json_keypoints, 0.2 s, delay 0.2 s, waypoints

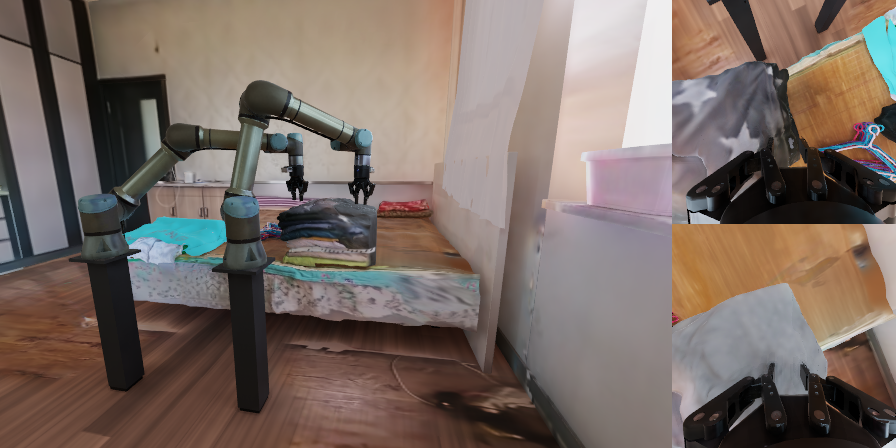R 444 -669 295, -1 1 -100, -43 -90 -1, 43. L 510 -334 300, 3 -1 -100, 42 91 0, 45. Camera -887 -803 438, 97 18 -18, 19 -98 0
{"right": {"points": [445.4, -671.2, 414.6, 457.4, -640.8, 294.8, 430.2, -698.1, 294.4]}, "left": {"points": [506.0, -332.3, 419.9, 523.6, -304.2, 300.1, 496.1, -362.8, 299.8]}}

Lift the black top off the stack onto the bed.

{"right": {"points": [445.5, -671.3, 411.8, 457.7, -640.8, 292.1, 429.9, -698.2, 291.6]}, "left": {"points": [506.1, -331.6, 415.8, 523.4, -303.4, 296.0, 496.2, -361.7, 295.6]}}
